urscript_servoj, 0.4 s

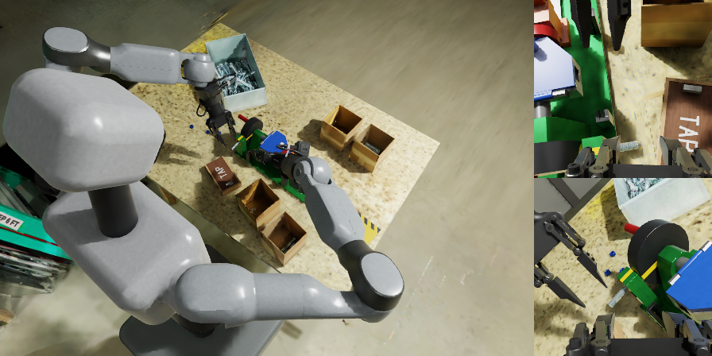R joints 17 41 -66 100 107 -30 -7, 489 64 144, 16 81 -56, 70 -49 -51, 51. L joints 130 39 -84 -93 -41 12 58, 467 179 126, -4 -41 -91, -98 18 -4, 43. Camera -47 -406 1143, 41 33 -85, 63 -77 0
servoj([0.2989, 0.7084, -1.1434, 1.7510, 1.8592, -0.5169, -0.1280]) # right
rq_move(110) # right
servoj([2.2682, 0.6801, -1.4609, -1.6230, -0.7093, 0.2132, 1.0182]) # left
rq_move(132) # left

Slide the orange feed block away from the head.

servoj([0.5168, 0.7390, -1.3109, 1.4768, 1.2045, -0.4220, -0.7611]) # right
rq_move(106) # right
servoj([2.2908, 0.7270, -1.4149, -1.8332, -0.6302, 0.3244, 0.9226]) # left
rq_move(128) # left
